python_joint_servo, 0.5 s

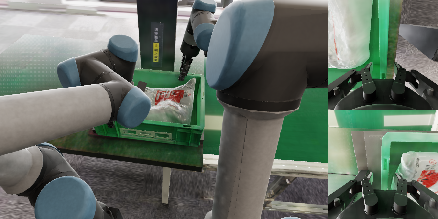R joints -169 -64 89 -116 -80 99, 603 48 151, 0 18 -98, -100 -4 -1, 50. L joints -214 -113 137 -105 -79 53, 313 255 149, 0 24 -97, -100 -3 0, 50. Camera -126 18 702, 67 10 -73, 16 -99 2
right.servo_j([-2.953, -1.122, 1.547, -2.027, -1.396, 1.725])
right.gripper.move(0.050)
left.servo_j([-3.741, -1.979, 2.389, -1.836, -1.372, 0.919])
left.gripper.move(0.050)

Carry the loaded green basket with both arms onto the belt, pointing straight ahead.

right.servo_j([-2.953, -1.105, 1.573, -2.066, -1.397, 1.725])
right.gripper.move(0.012)
left.servo_j([-3.739, -1.953, 2.424, -1.896, -1.372, 0.923])
left.gripper.move(0.013)
